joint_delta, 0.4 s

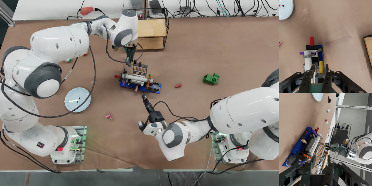R joints 49 13 43 -139 -105 107 45, 201 17 229, 88 39 -27, 16 28 95, 35. L joints -29 28 -13 -96 1 115 -116, 466 106 172, -18 6 -98, 95 -25 -19, 31. Camera -57 34 1055, 33 2 -94, -1 -100 -2

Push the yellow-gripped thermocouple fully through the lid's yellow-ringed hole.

R500500500500500500500499 L508491502482503508513499
